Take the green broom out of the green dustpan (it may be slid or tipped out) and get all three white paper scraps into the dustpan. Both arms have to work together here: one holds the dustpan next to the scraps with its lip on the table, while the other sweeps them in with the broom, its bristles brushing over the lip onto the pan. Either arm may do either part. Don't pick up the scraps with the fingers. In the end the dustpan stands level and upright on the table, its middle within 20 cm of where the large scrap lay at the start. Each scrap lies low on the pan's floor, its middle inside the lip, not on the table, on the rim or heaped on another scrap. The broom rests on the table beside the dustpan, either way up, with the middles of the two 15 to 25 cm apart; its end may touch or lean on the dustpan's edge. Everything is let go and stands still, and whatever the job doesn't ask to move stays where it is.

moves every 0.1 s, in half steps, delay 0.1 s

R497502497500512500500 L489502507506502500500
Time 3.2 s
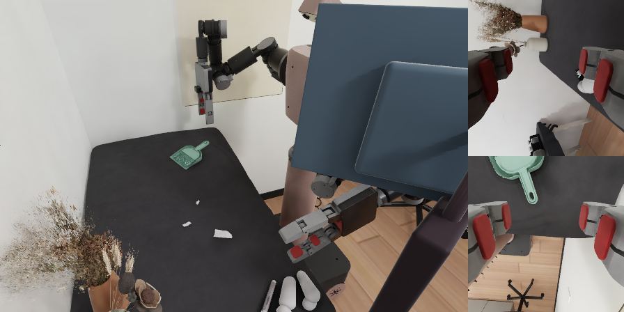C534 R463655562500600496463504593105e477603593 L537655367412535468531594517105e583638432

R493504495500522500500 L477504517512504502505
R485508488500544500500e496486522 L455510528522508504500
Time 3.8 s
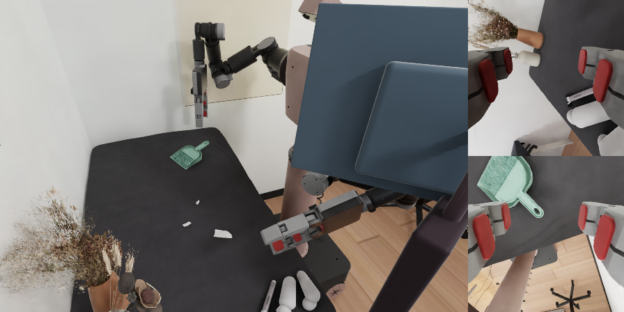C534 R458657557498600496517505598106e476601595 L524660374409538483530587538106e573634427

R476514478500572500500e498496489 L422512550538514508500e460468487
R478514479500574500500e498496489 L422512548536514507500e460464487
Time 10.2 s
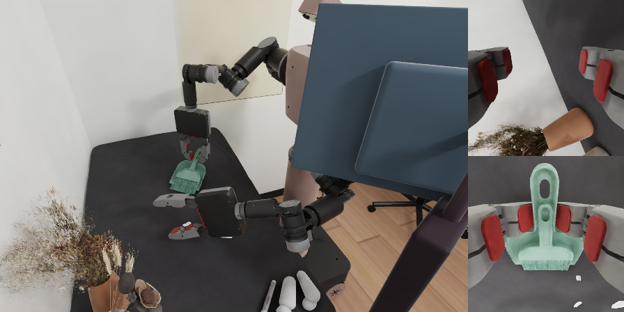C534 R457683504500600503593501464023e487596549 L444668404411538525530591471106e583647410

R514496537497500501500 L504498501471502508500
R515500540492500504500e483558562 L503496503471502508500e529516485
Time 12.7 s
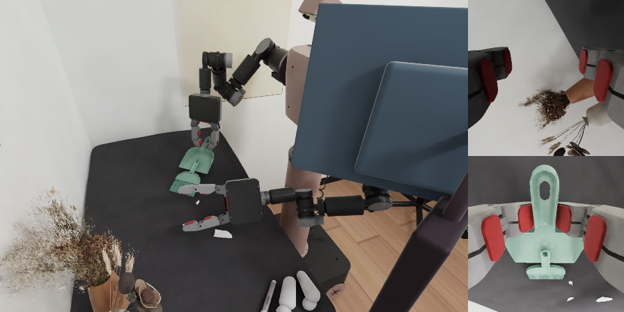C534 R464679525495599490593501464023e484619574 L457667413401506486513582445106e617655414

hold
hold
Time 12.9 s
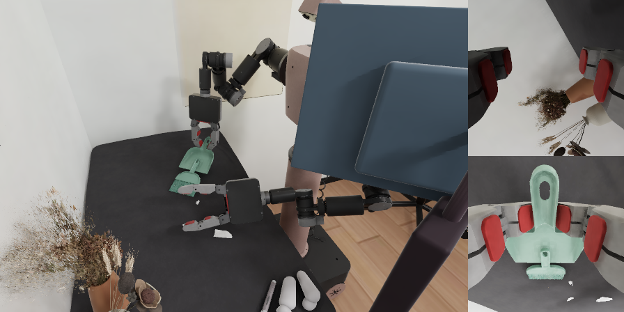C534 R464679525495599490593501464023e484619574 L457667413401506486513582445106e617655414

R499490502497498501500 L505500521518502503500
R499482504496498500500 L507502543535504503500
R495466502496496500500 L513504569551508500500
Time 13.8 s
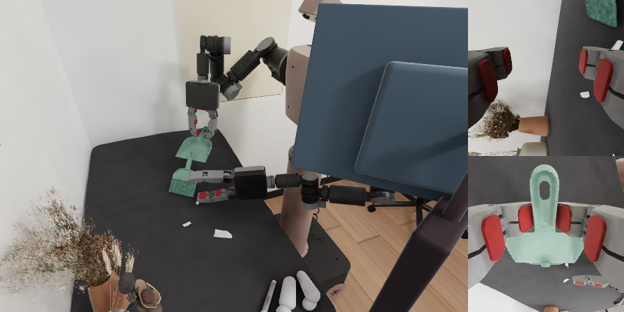C534 R462662522495599486594500467023e480608570 L464668443401514504514596526106e623653421

R489456462 L529502592569504487500
R491470473 L532502591570502486500
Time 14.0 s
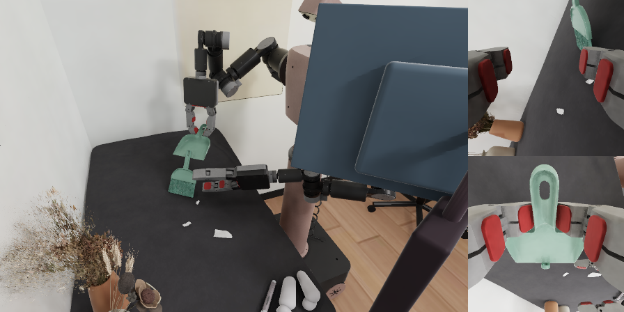C534 R461657519495599486594500467023e480602567 L467669453402517509519585550106e625652424

R494480481 L532502591570502486500
R497490490 L528500573556502487500
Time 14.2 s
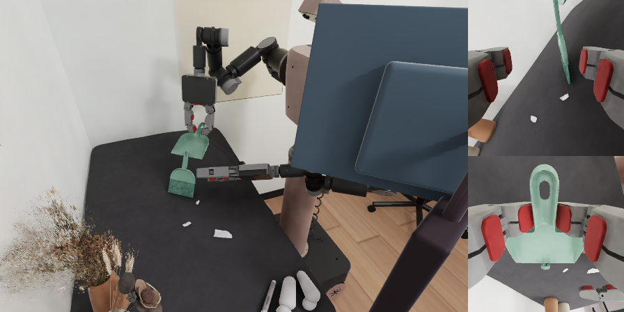C534 R460655516495599486594501467023e480599565 L470669461403518513522572565106e627651427

L522500555538502489500
L511502528520500493500
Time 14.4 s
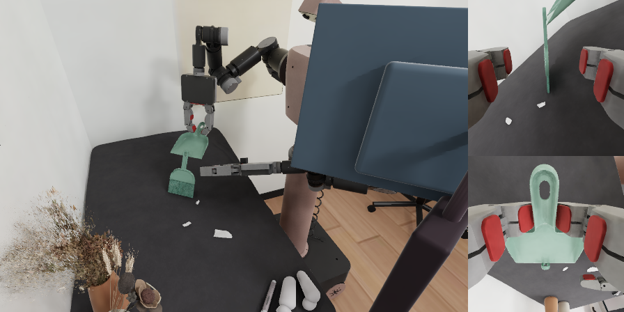C534 R460654515495599486594500467023e480598565 L474669470404520519527552581106e628650429

L502500507
Le497504490
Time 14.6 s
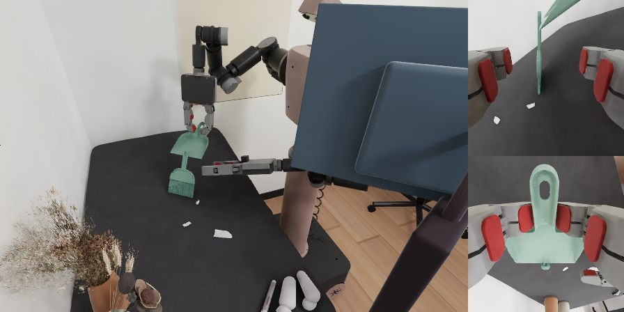C534 R460654515495599486594500467023e480598565 L475669473404521520528547584106e629649431

Le496506488
hold
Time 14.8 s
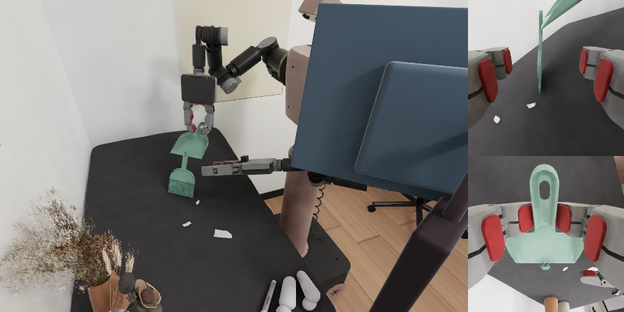C534 R460654515495599486594500467023e480598565 L474669472404521520527546584106e629650431

hold
hold
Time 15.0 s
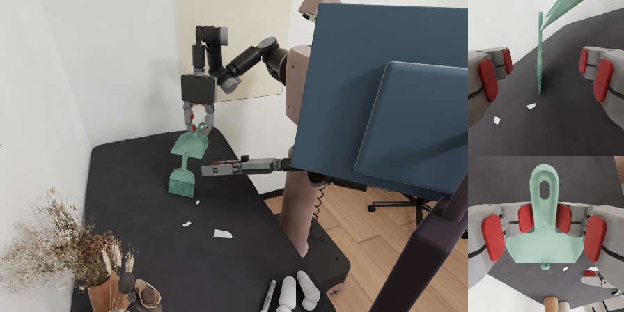C534 R460654515495599486594500467023e480598565 L474669473404521520528546584106e629650430

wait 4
L484508496
L466514494498498499500
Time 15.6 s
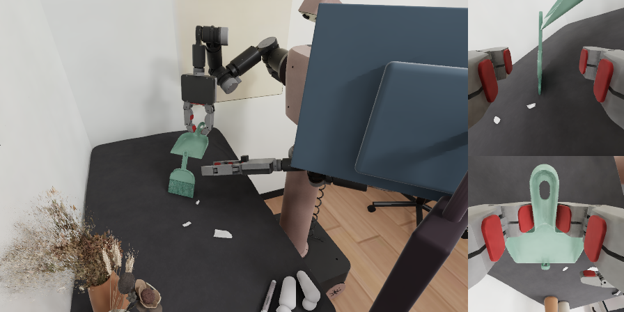C534 R460654515495599486594500467023e480598565 L474669473404521520528546584106e629650430

L441522491495498496500
L423528488495498496500
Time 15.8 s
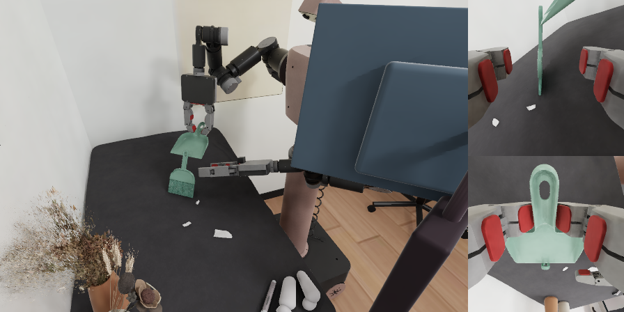C534 R460654515495599486594500467023e480598565 L469671472404522519528547584106e624651431

L425526489497496497494e415512477
L427522494496496499494e412512467
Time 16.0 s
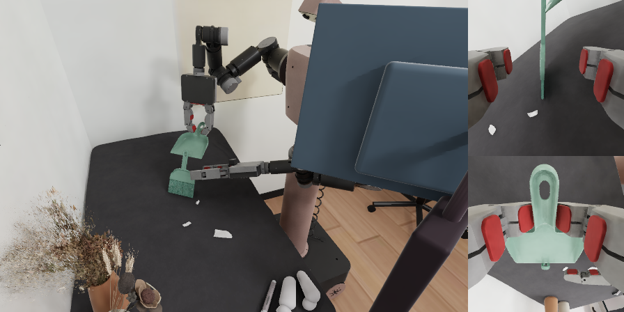C534 R460654515495599486594500467023e480598565 L461674471405524518527548584101e616651431

L437514502497500501491
L447512504497500501485
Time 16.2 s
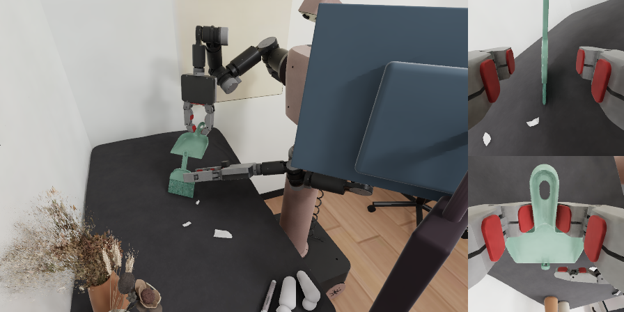C534 R460654515495599486594500467023e480598565 L454677471405525517527548583086e607652428

L464512506
L471506504500500500494e455498472
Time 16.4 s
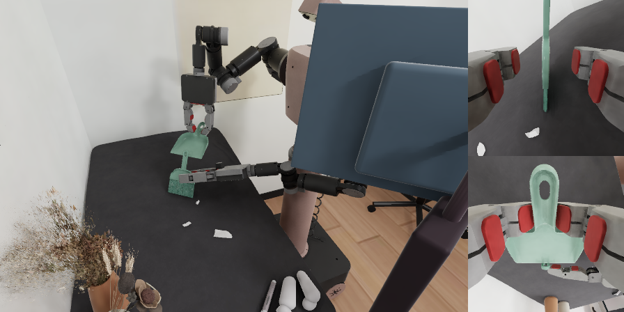C534 R460654515495599486594500467023e480598565 L450678471405525516527548583086e602652426

L483500500500500500472e468502471
L495498502497502501479
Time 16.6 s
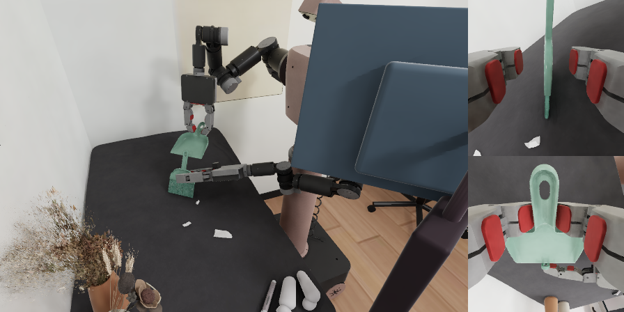C534 R460654515495599486594500467023e480598565 L446679471404525516526548584060e596651424

L499500502500502500491
L500500500500500500479
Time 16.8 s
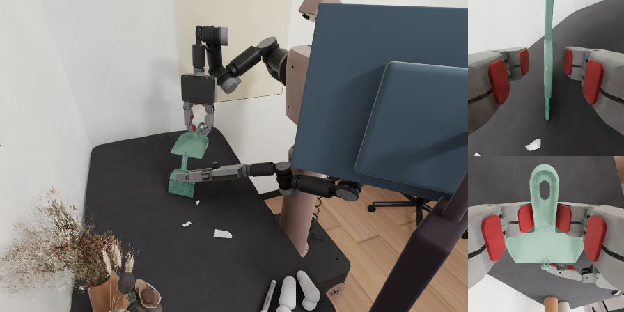C534 R460654515495599486594500467023e480598565 L446679471404525516527549583043e595651422

L500502500500500500489
L498500499500500500482e487502482
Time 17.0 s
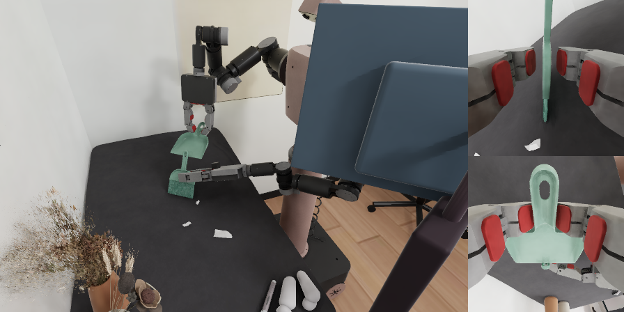C534 R460654515495599486594500467023e480598565 L446679471404524516527549583029e595652422

L498500499500500500491e485502482
L499500504500500500495
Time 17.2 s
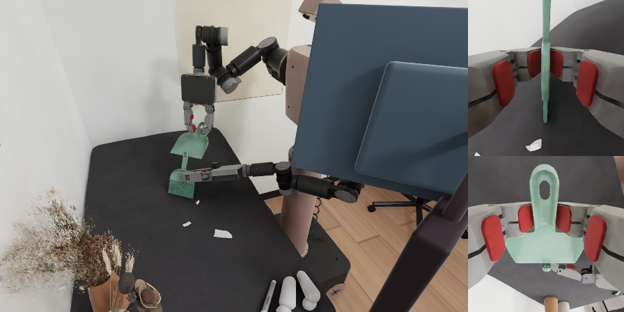C534 R460654515495599486594500467023e480598565 L446678471404524516527549583015e594652421

hold
hold
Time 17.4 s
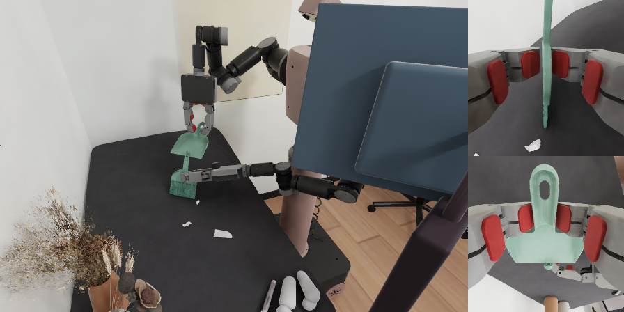C534 R460654515495599486594500467023e480598565 L446679471404524516527549583010e594652420

hold
hold
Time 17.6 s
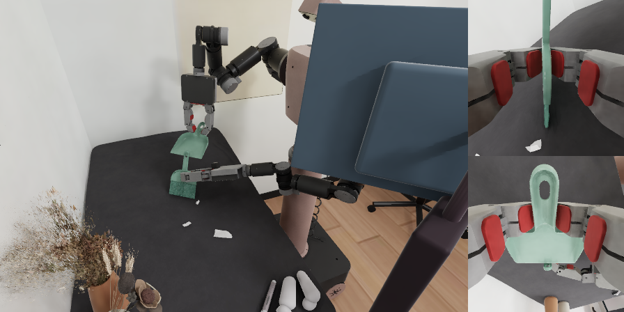C534 R460654515495599486594500467023e480598565 L446679471404524516527549583011e594652420

hold
hold
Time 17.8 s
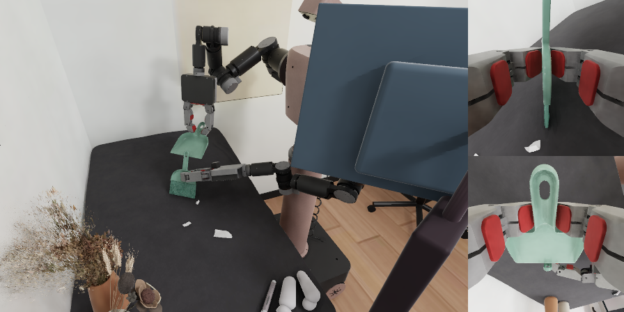C534 R460654515495599486594500467023e480598565 L445678471404524516527548583011e593652420

hold
hold
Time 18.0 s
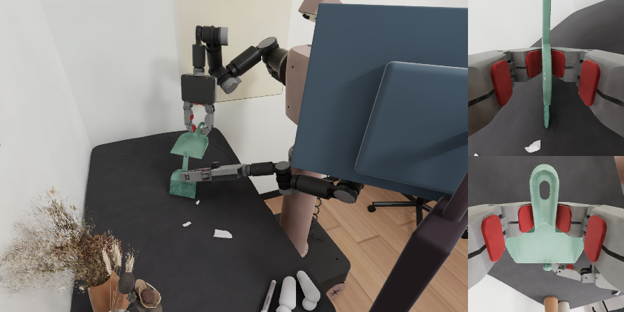C534 R460654515495599486594500467023e480598565 L445678471404524516527548583011e593652420

R504498508 L500498496
R506498513 L499496491
R511494523 L497494484500498500500
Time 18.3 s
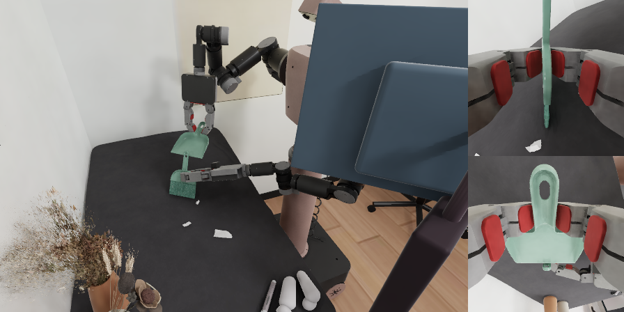C534 R460653516495599486595501468023e480598565 L445678471404524516527549583011e593652420

R515492533 L496490477502496501500
R514498525497498501500 L499488463503494499500
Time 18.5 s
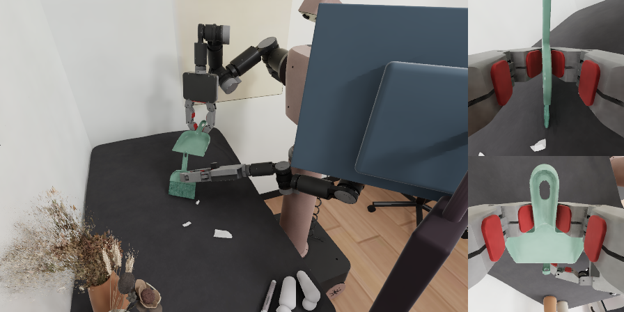C534 R462652519494599486595501468023e479599566 L445677469404524515526548584011e594652420

R513504511497496501500 L502488454503492499500
R509522486498496499500e497512514 L512484434507488498500e526510488
